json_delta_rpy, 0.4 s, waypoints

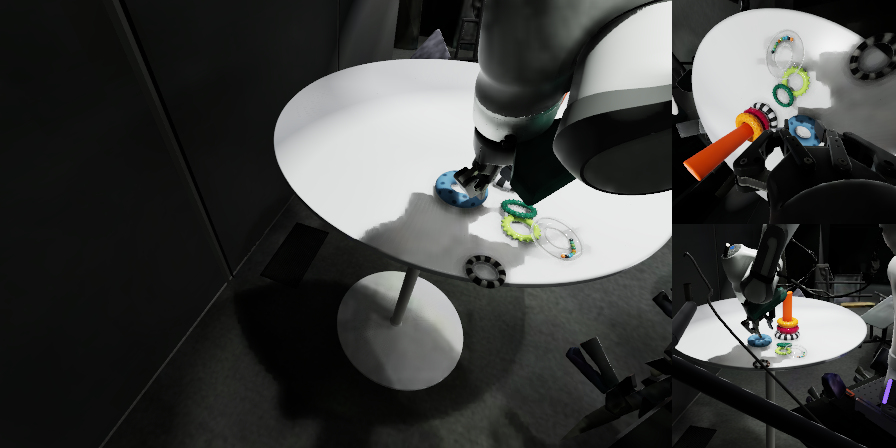R 534 123 78, 18 -42 -89, 0 90 -43, 50. Camera 265 536 423, 62 -29 -73, -42 -91 1

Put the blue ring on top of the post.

{"arm": {"position": {"x": 29.0, "y": 46.4, "z": -8.4}, "rotation": {"roll": -12.2, "pitch": 7.3, "yaw": 4.1}, "grip": 0.43}}
